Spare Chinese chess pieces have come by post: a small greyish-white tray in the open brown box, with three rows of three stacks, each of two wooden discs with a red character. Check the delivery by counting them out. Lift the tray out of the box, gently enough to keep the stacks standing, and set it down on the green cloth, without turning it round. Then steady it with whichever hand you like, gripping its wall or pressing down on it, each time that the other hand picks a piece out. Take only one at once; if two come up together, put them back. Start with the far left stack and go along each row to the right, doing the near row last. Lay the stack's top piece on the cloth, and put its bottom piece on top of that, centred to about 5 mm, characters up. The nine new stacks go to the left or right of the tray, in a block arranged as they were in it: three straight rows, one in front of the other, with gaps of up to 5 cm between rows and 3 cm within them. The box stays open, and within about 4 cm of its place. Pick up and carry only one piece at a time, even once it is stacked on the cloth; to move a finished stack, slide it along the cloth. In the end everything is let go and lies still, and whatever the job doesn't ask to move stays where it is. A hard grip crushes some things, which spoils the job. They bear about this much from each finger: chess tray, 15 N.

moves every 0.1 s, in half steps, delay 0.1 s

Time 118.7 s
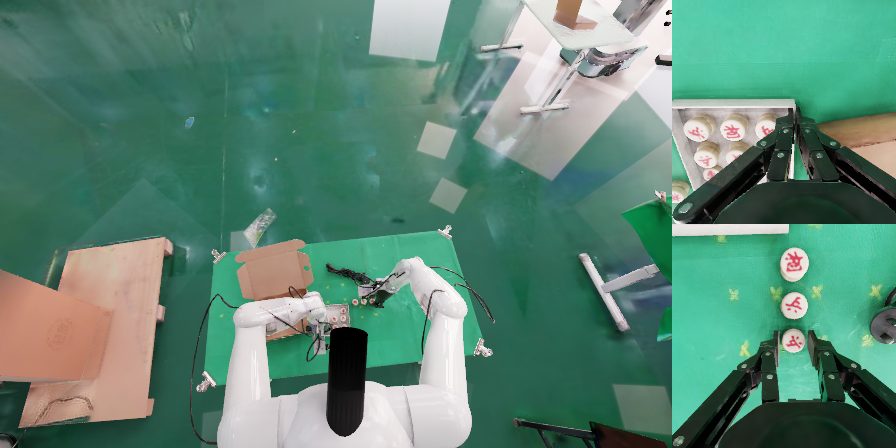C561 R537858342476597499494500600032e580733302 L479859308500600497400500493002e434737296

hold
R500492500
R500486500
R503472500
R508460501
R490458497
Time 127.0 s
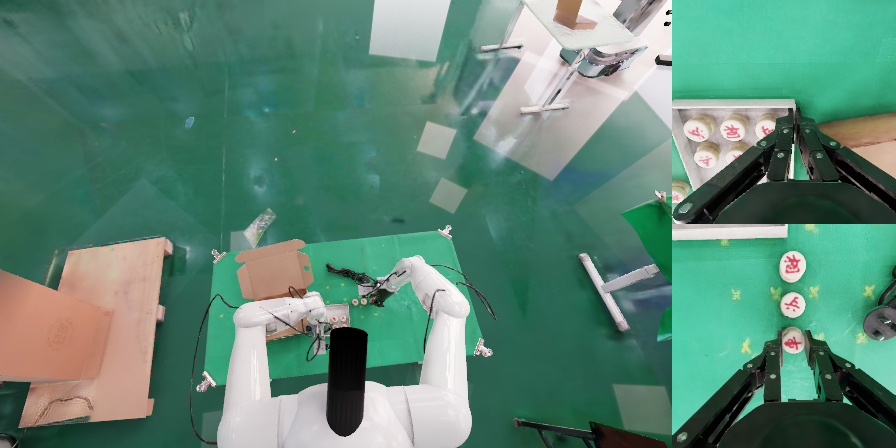C561 R537856342476597499494500600024e581732302 L479859308500600497400500493002e434737296

hold
hold
R500500500500500500514 L500500500500500500514
R500500500500500500507 L500500500500500500511
L502500499500500500507
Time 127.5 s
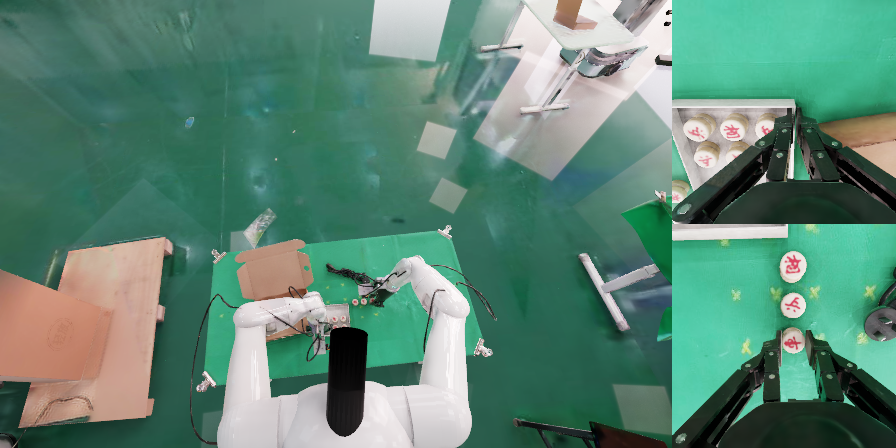C561 R537856342475597499494500600029e581732302 L479859308500600497400500493008e434737296

hold
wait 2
R500494500 L500490500
R500486500 L499480498
R500476500 L499462508501514494500
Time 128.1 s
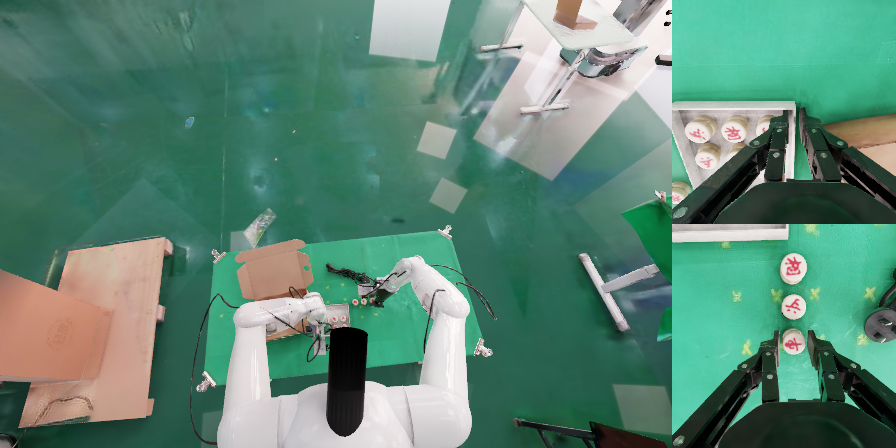C561 R536855342475597498494500600031e581731302 L479858307500600496400500493012e433736296

R504470502 L498450524500526490500
R493472497 L497466534503532488500
R481476491 L500486537506532488500
R469484485501498502500 L501496532506532488500
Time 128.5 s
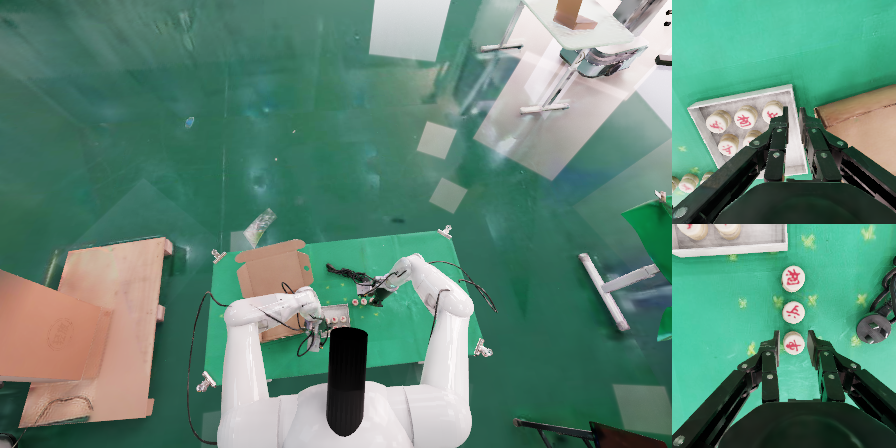C561 R533850341475597499494500600031e583729302 L479852310506600496401506514012e428732297

R466492483 L499496533506532488500
R464498484500500503500 L499494533509532489500
R459502480 L500494534509532489500
R455502478500498503500 L502494533508534487500
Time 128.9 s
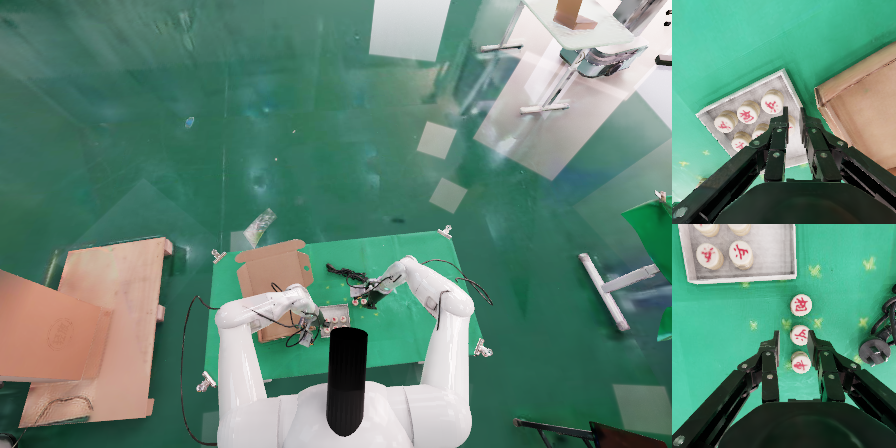C561 R525849338473596499495500600031e583729302 L480852315515599498411514543012e422731295

R452502478501498504500 L501496536508532487500
R456502480 L499496536509530489500
R456502480500498503500 L501496532509530489500
R454500481 L501496529510532490500
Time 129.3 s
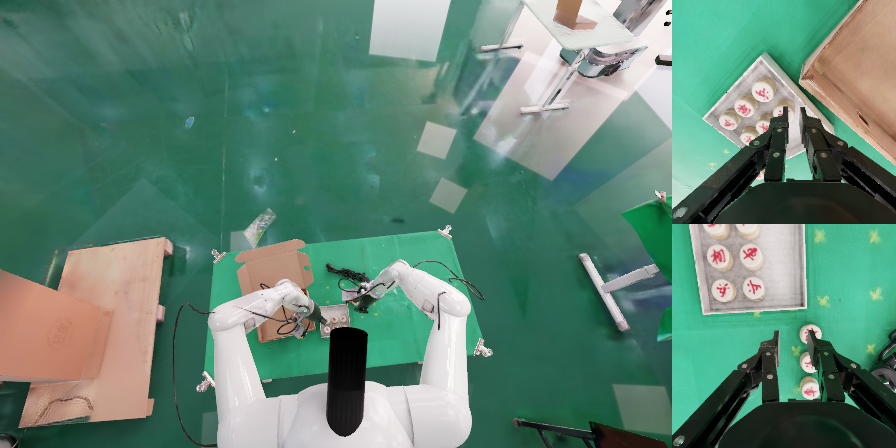C561 R515849334470595499494500600031e580731303 L481852321523597499427518565012e418731293

R456502480500498503500 L501498529510532490500
R455502478 L504500526511532487500
R455502478500500503500 L503500528511530487500e491514487
R452500478501498504500 L500500524512528489500
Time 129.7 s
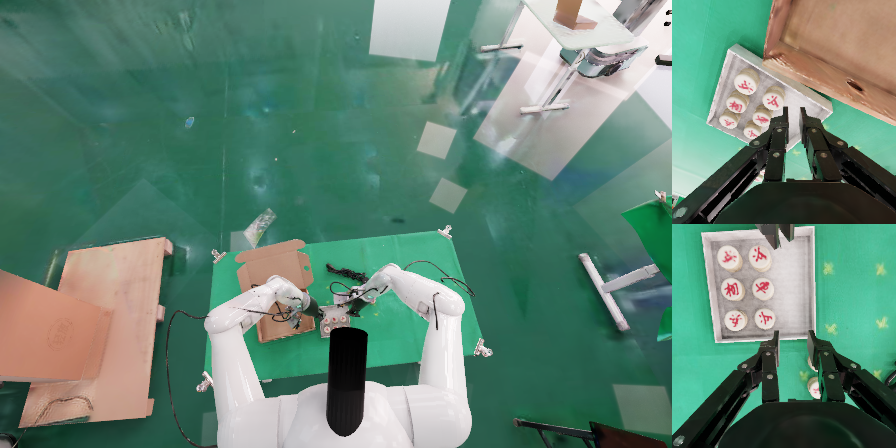C561 R507849331469595498494500600031e577732303 L482852326530595501445517582012e417731292

R455502478 L502500523512530489500
R456502477500498503500 L502500523512530489500
R453500480 L502500526512528489500
R456500480500500503500 L506500523513528491500
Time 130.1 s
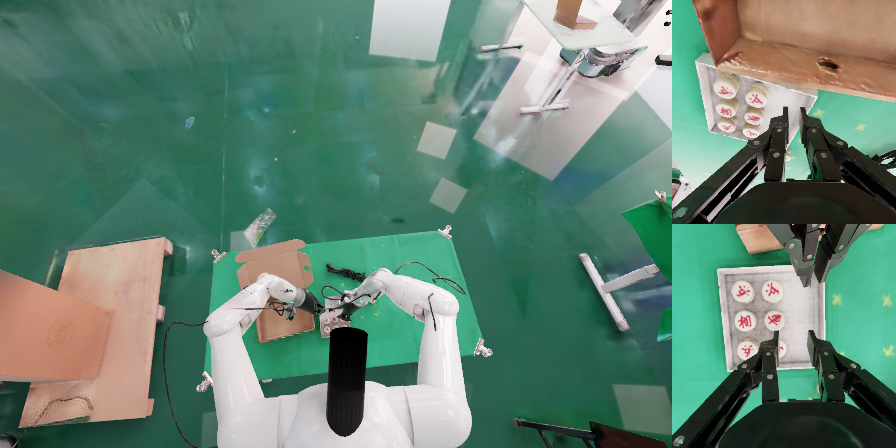C561 R497849326466594498494500600031e574734303 L482852332538592502471510595012e416734290

R457500482501498504500 L506500518511522492500
R472502485 L507498510505514494500
R479502488 L504498509505514494500
R480502490498500501500 L507498513510516493500
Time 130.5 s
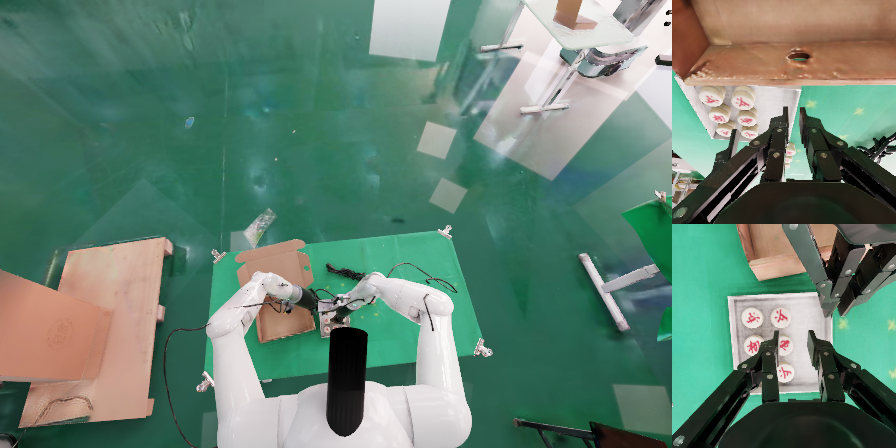C561 R491849324464593498494499600031e571735303 L482852335542591502484505598012e417735290

R481502491 L504498512508512494500
R487502492 L503500508505508496500
R485500493 L502498506
R488500494 L507498503500504497500
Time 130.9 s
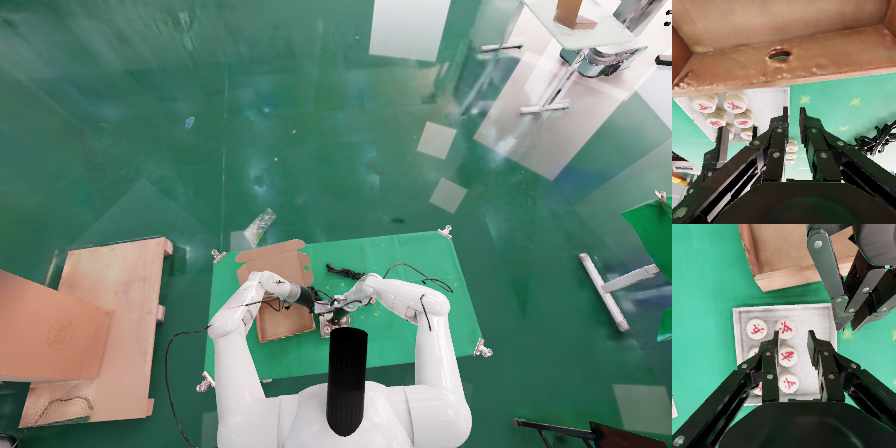C561 R487849322464593498494500600031e568736303 L482852337545589503492501600012e418736290

R488500494 L504498502
R488502494501500502500 L504498502
R490502493 L503498500
R498502494
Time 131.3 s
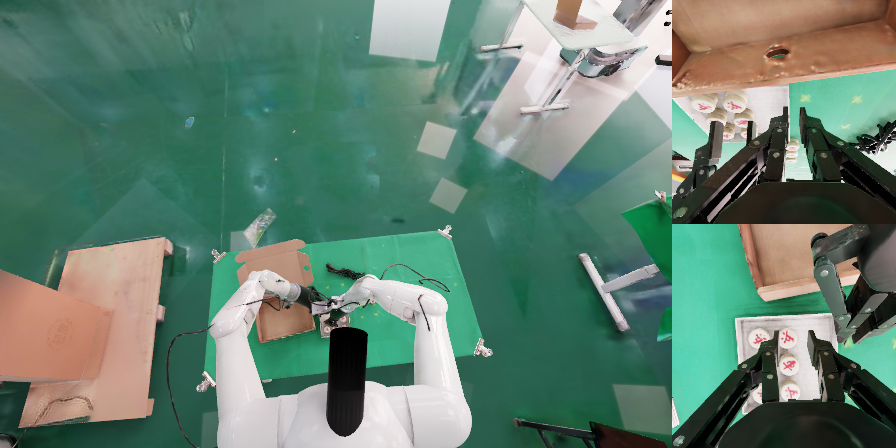C561 R484849321462593498494500600031e567736303 L483852337545589502493501600012e419737291

hold
hold
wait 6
L496506495500496500500
L495514489501494502500
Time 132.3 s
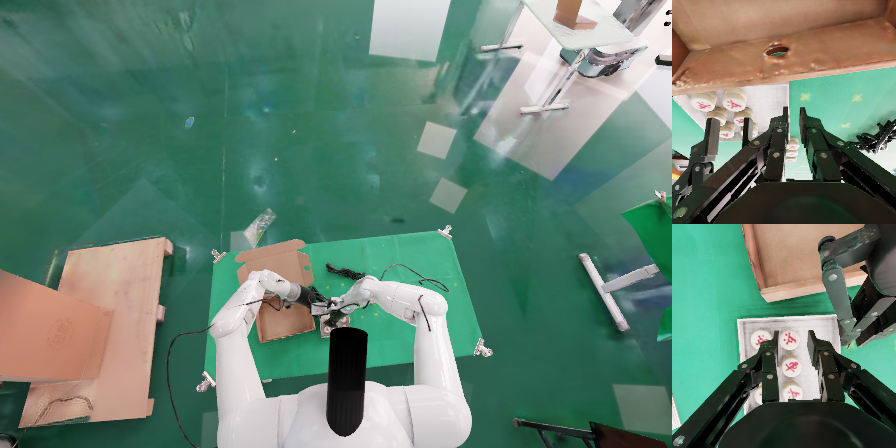C561 R484849321463593498494500600031e567737303 L483852337546589503492501600012e419737290

L493514490
L494514495
L497514500
L499516498
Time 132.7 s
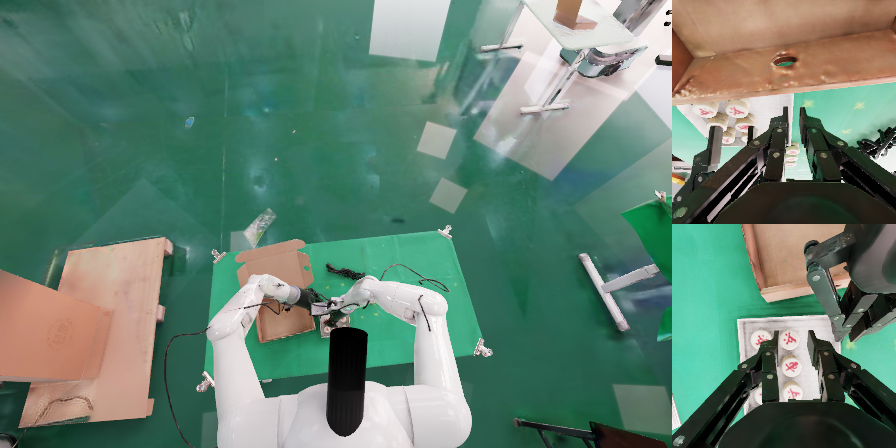C561 R484849321463593498494500600031e567737303 L482854336545589504491500600012e417738288

L504514499
L504514499
L504512499
L503506500
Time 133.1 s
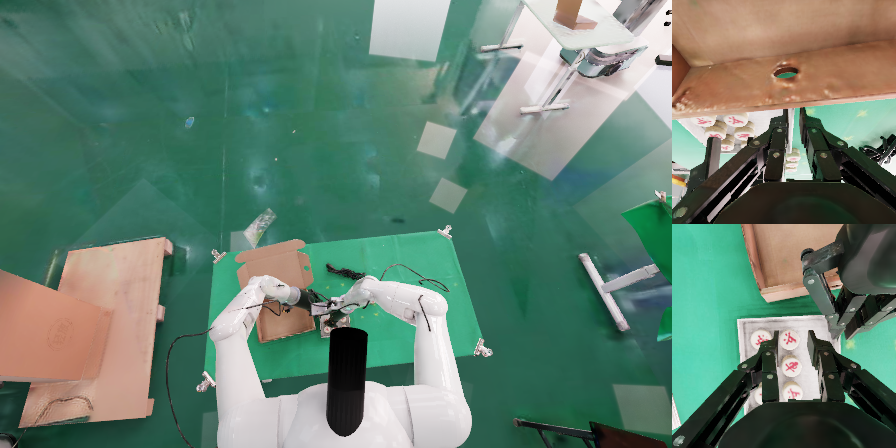C561 R484849321463593498494500600031e567737303 L482857336545589504491500600012e419739288

hold
hold
hold
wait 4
L500500500500500500493
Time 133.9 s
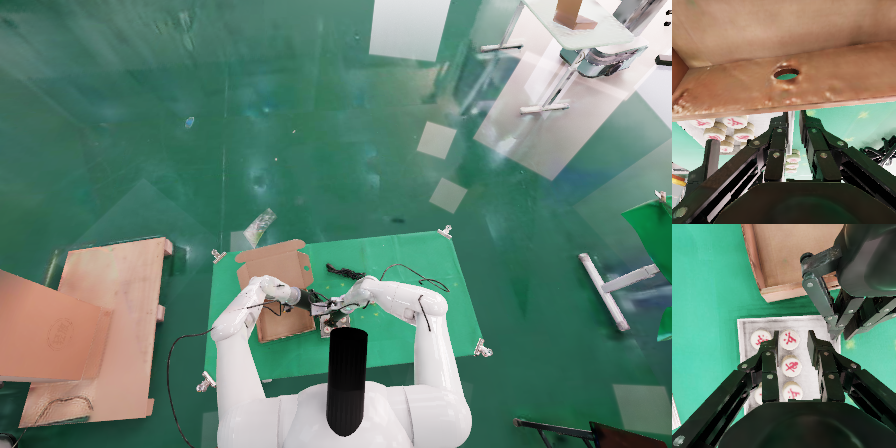C561 R484849321463593498494500600031e567737303 L482857336545589504491500600012e419740288

L500500500500500500493
hold
hold
hold
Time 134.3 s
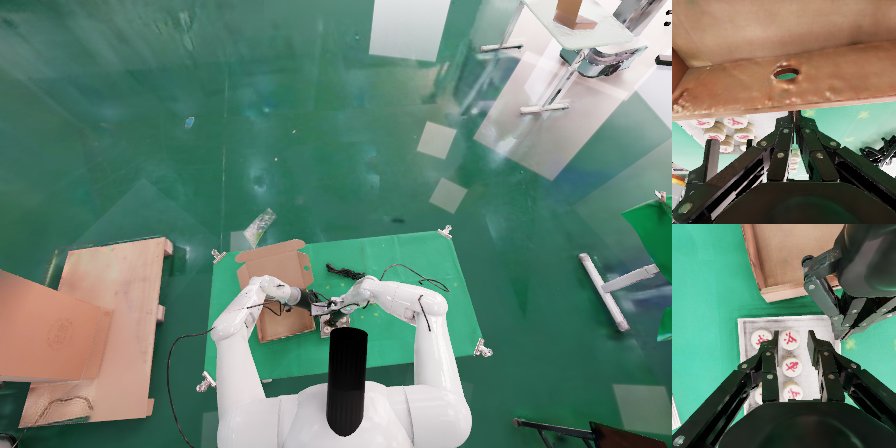C561 R484849321463593498494500600031e567737303 L482857336545589504491500600002e419740288

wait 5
R500510497500498500500 L500502500500500500496
R501518494
R500514493
R495512496498498501500 L500500500500500500508
R494514499
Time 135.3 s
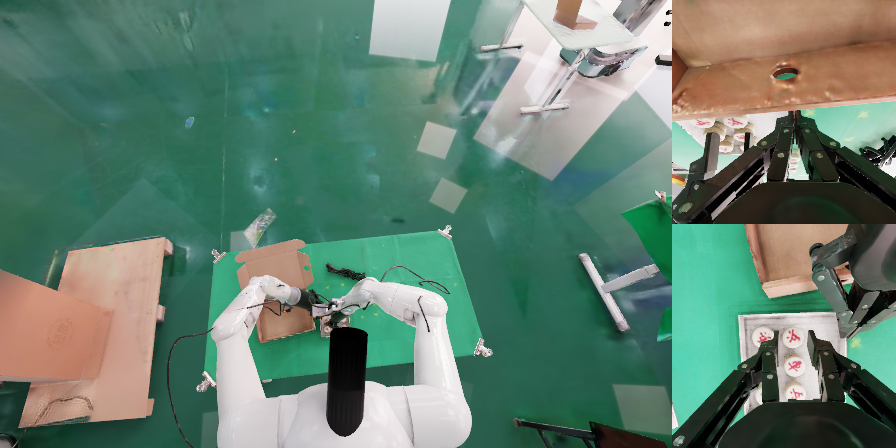C561 R485852321463593497492500600031e567738302 L482857336545589504491500600001e419740289

R493514497
R492512496
R493514497501498502500
R493512497
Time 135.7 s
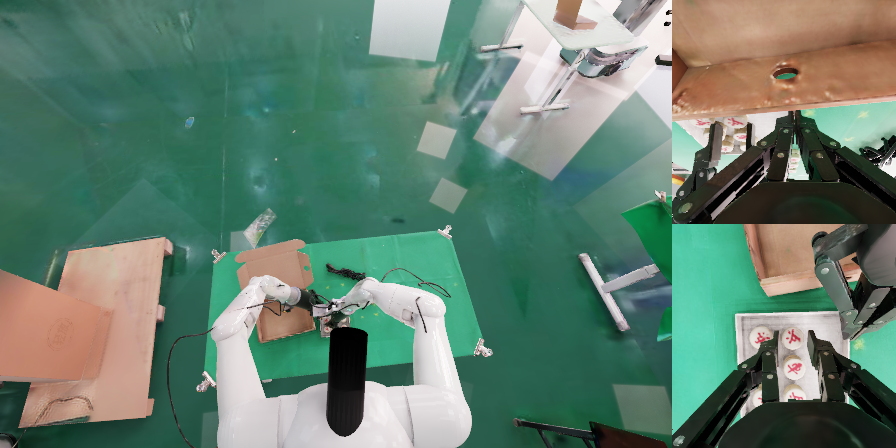C561 R485854320463593497492500600031e566739302 L482857336545589504491500600002e419740289

R496508498
R496502501
R496500501
R494500499
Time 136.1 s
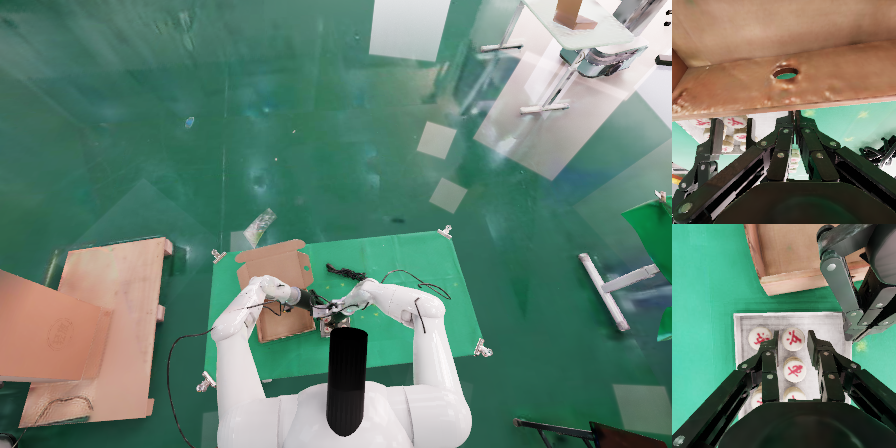C561 R485855320463593497492500600031e566740301 L482857336545589504491500600002e419740289

R494500499
R494500499
hold
hold
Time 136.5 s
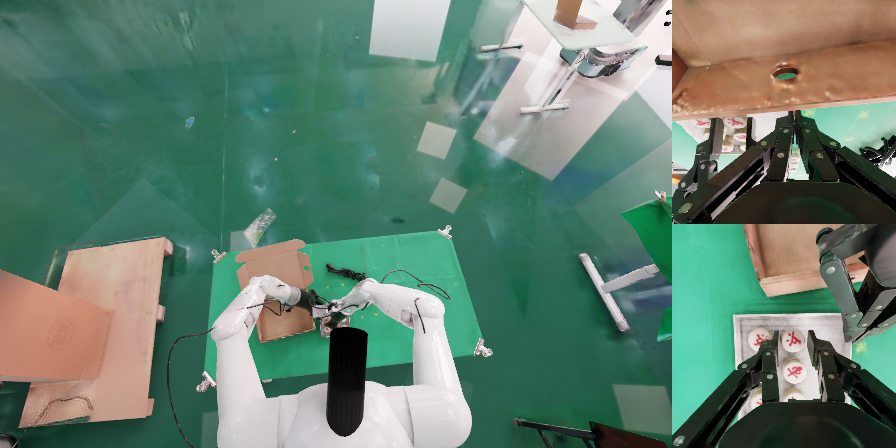C561 R485855320463593497491500600031e566740301 L482857336545589504491500600002e419740289

hold
hold
R500500500500500500489
R500500500500500500489
R500500500500500500493
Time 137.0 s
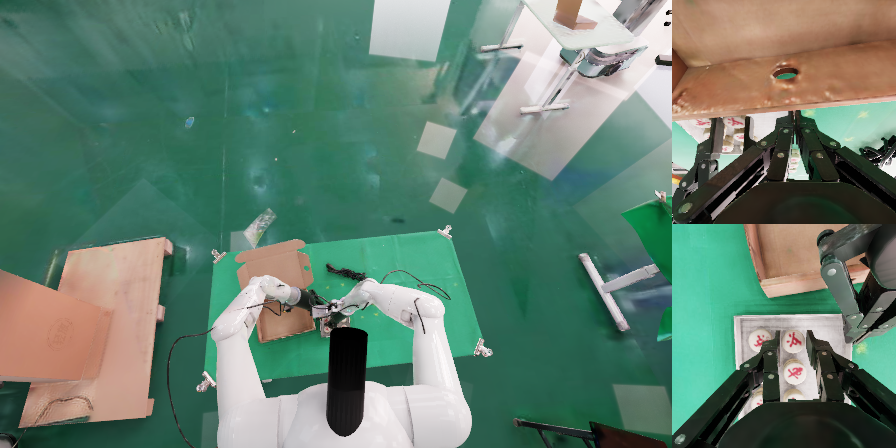C561 R484855320463593497491500600026e566740301 L482857336545589504491500600002e419740289

hold
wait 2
R500492500
R500486500
R504472502
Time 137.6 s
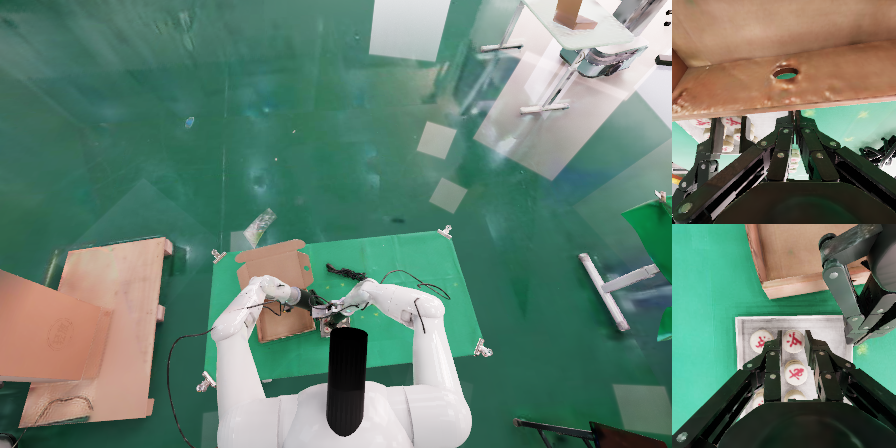C561 R484855320462593497491500600024e566740302 L482857336545589504491500600002e419740289

R510462507
R509474509
R507490507
R505498504
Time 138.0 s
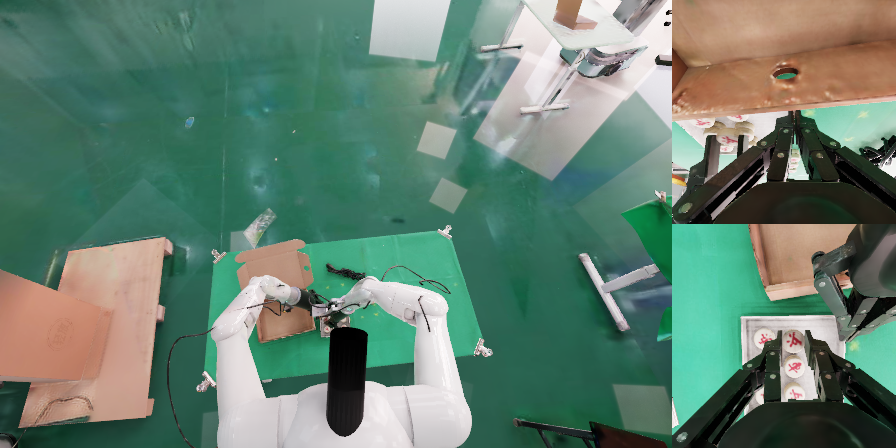C561 R485850320462593497491500600024e568737303 L482857336545589504491500600002e419740288

R505498504
R505498504
R504498505
R502498503
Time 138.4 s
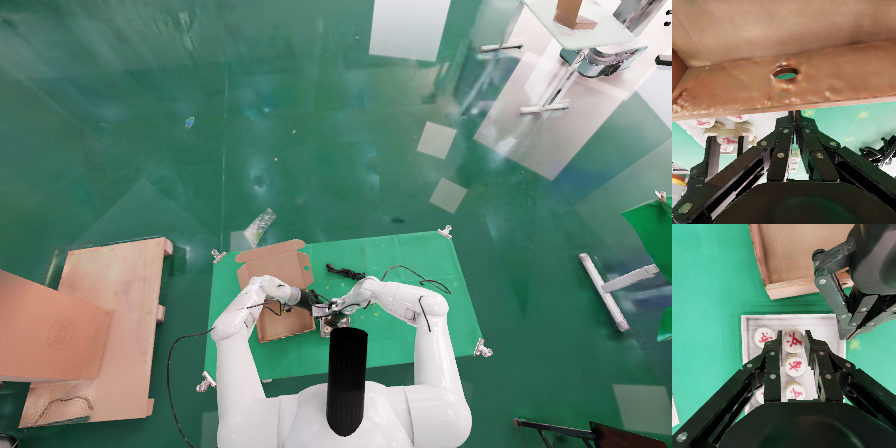C561 R485850320463593497491500600024e568737303 L482857336545589504491500600002e419740288

hold
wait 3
R516500506
R534500510
R557500518
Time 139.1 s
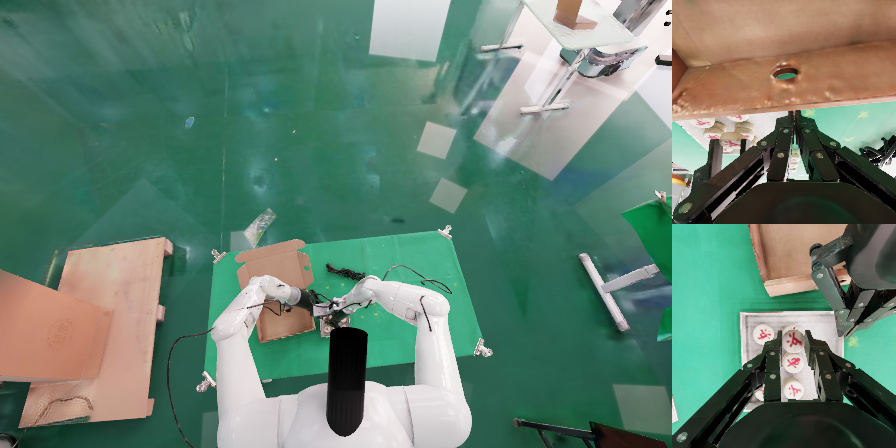C561 R488850321463593497491500600024e571736302 L482857336545589504491500600002e419740288

R570500521
R552500517
R552502517
R557500518
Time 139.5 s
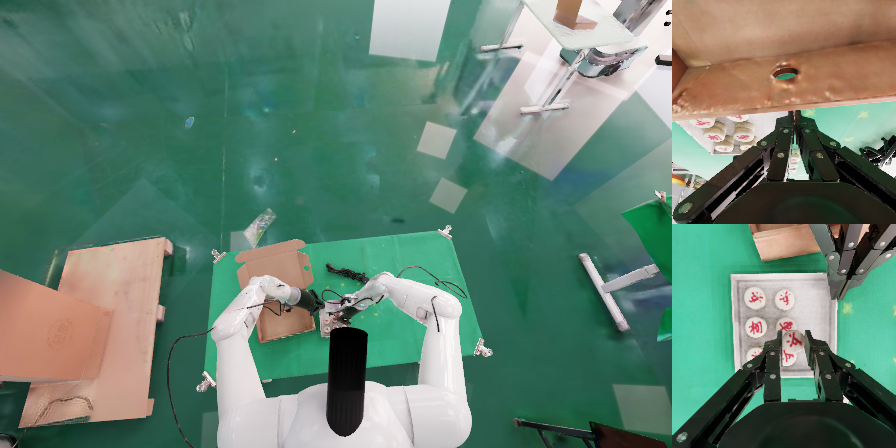C561 R498849324463593497491499600024e578735301 L482857336545589504491500600002e419740288

R576502524
R551502515
R547504513
R547504513
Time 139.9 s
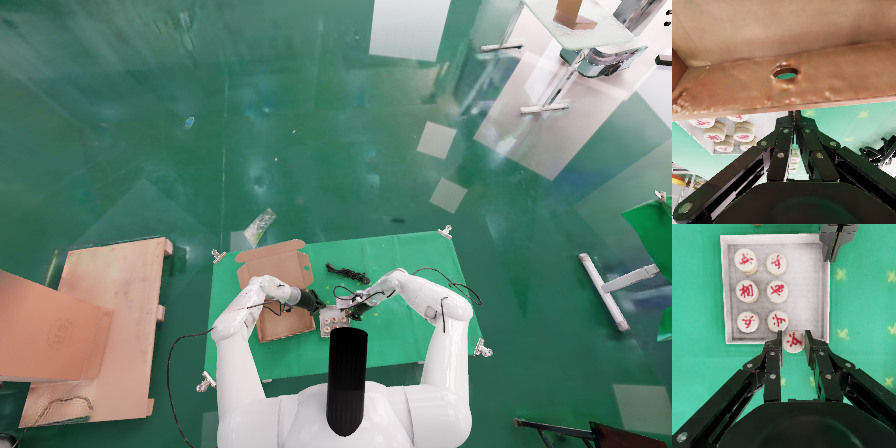C561 R508849328463593497491499600024e584734299 L482857336545589504491500600002e419740288

R551508513
R534518505
R523524501
R513522498
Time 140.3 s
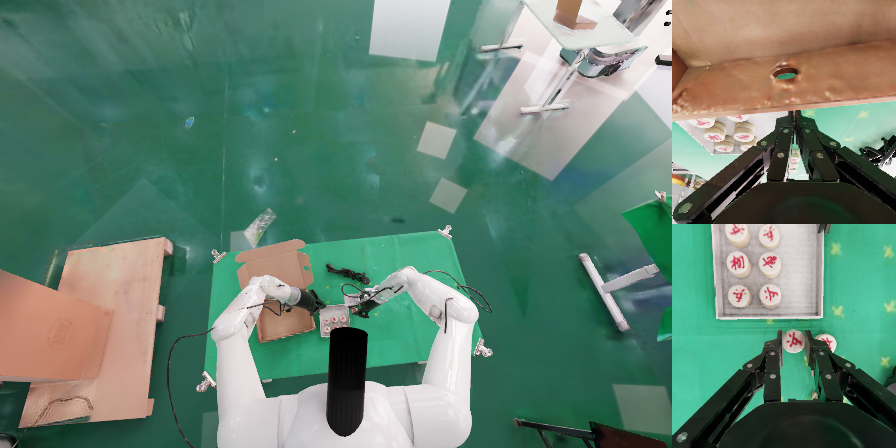C561 R517851330463593497491499600024e587734298 L482857336545589504491500600002e419740288

R503518498
R499520498
R496518498
R495516496
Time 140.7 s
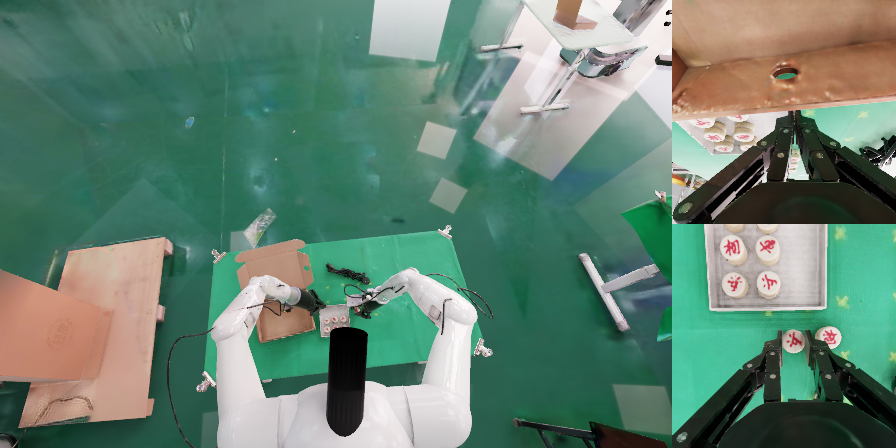C561 R518855330463593497491499600024e586735297 L482857336545589504491500600002e419740288

R495516496
R495518496
R495516496
R495510496
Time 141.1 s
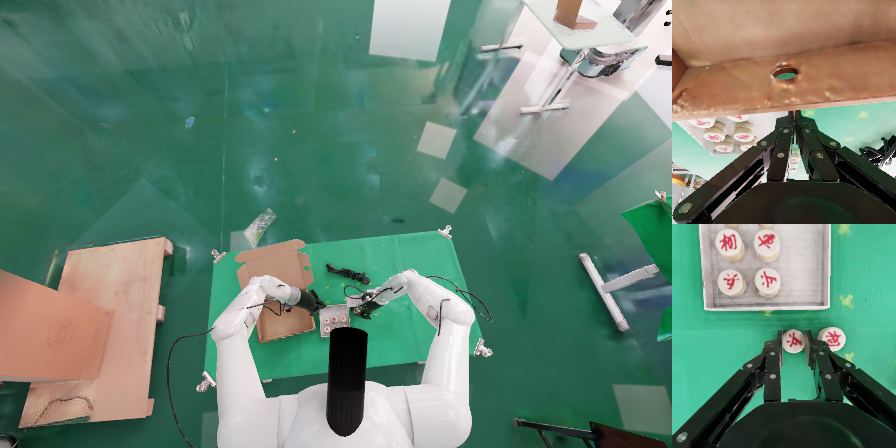C561 R518858330463593497491499600024e585737297 L482857336545589504491500600002e419740288

R496504498
R496502498
R496502498
R496502498
R497502500
R499502498
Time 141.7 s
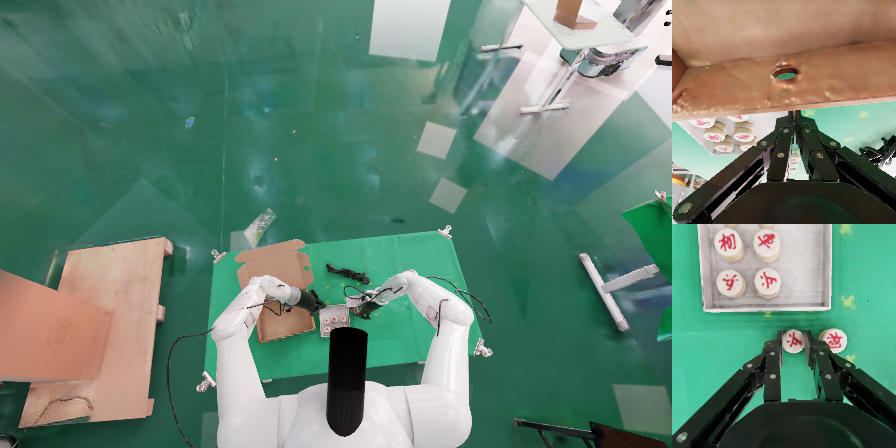C561 R518858330463593497491500600024e585737297 L482857336545589504491500600002e419740288

hold
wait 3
R500500500500500500507
R500500500500500500507
R500500500500500500505
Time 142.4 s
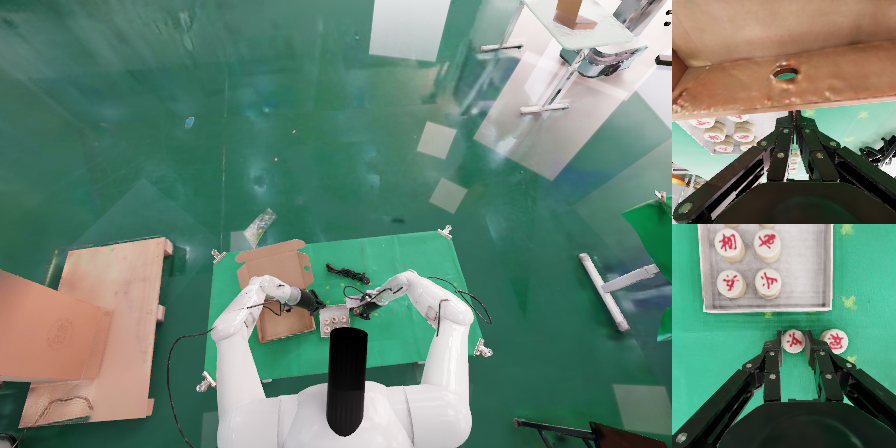C561 R518858330463593497491500600027e585738297 L482857336545589504491500600002e419740288

hold
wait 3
R500494500
R500486500
R501472502
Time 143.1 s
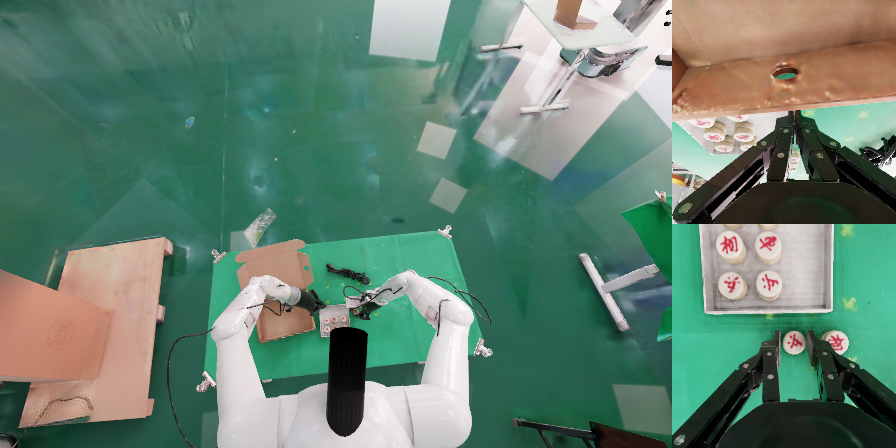C561 R517857330462593497491500600030e585737297 L482857336545589504491500600002e419740288

R505460504
R486460498
R470466492
R447480484
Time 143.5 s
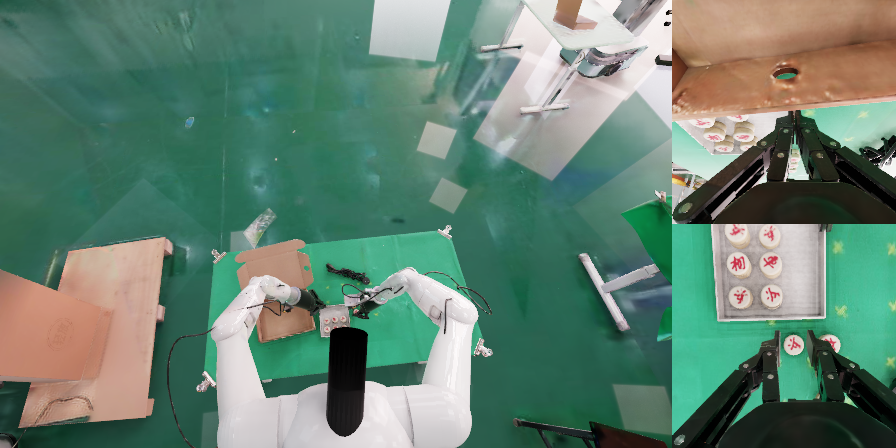C561 R515851329462593497493500600030e586734298 L482857336545589504491500600002e419740288

R436492482
R442498485
R441496486
R437498484
